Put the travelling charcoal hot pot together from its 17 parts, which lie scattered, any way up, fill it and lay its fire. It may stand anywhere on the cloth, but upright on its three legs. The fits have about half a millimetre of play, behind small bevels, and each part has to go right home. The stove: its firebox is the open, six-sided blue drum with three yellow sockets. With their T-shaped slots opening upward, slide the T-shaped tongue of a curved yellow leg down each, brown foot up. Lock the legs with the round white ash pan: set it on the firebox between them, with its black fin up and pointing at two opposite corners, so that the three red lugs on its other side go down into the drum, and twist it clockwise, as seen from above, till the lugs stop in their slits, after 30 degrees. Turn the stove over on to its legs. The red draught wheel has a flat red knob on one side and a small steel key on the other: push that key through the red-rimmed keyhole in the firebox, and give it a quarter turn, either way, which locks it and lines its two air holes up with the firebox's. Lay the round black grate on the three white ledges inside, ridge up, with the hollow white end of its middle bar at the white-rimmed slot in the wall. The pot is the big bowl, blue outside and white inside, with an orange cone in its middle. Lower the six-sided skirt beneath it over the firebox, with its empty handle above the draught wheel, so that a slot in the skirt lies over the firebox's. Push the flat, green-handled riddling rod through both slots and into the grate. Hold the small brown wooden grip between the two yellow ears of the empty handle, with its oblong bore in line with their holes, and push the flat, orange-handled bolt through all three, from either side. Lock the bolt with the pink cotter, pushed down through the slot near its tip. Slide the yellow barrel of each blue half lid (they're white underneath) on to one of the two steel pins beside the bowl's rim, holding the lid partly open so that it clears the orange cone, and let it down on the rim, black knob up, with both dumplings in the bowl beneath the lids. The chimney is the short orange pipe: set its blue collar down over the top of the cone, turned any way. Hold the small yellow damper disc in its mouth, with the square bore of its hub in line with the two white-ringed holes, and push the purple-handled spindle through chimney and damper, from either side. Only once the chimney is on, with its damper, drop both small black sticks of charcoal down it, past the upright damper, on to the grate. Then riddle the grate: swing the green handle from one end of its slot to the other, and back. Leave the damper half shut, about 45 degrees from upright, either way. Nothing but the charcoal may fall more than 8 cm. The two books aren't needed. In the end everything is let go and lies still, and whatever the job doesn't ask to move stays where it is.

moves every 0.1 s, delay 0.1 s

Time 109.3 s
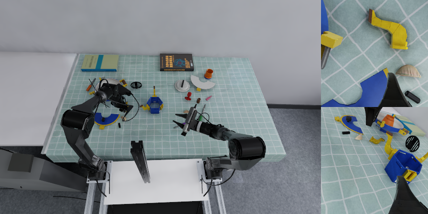C559 R520702357419531550538462584031 L443723381505599511578503438043

L502508504501506502500
L503506504501504501500
L503504504502503500500
L503504504
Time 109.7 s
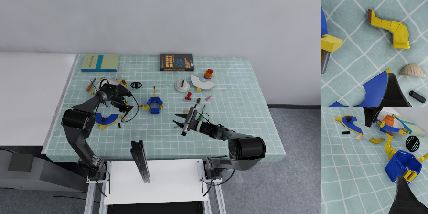C559 R520702357419531550538462584031 L443724382504599511575504434043

L503504504
L503503504
L503503504
L503503503
